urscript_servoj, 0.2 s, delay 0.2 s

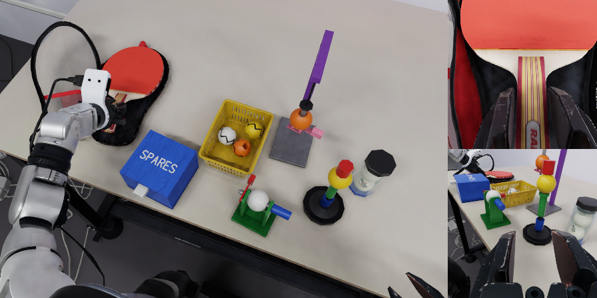R joints 4 -78 20 31 81 -31 79, 249 -261 144, 54 84 -11, 84 -53 8, 32. L joints -40 51 -3 43 -41 50 -2, 388 360 33, 70 18 -69, 28 -96 3, 28. Camera 74 -59 687, 43 21 -88, 44 -90 0
servoj([0.0623, -1.3623, 0.3480, 0.5328, 1.4104, -0.5393, 1.3763]) # right
rq_move(160) # right
servoj([-0.6940, 0.8816, -0.0476, 0.7560, -0.7145, 0.8738, -0.0406]) # left
rq_move(170) # left

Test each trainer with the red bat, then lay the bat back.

servoj([-0.6756, 0.8633, -0.0710, 0.8067, -0.6833, 0.8006, -0.0708]) # left
rq_move(255) # left
